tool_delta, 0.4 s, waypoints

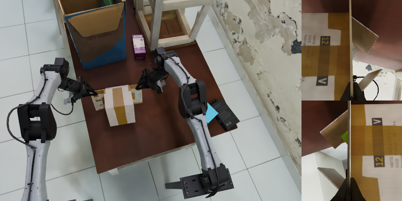R 27 944 463, -72 63 -30, 15 -28 -95, 2. L -182 946 423, 79 62 -2, -20 28 94, 2. Camera 1103, 9 92 39, 100 -9 0

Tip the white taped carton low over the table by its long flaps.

R515509505496494502498 L500489507500507496498
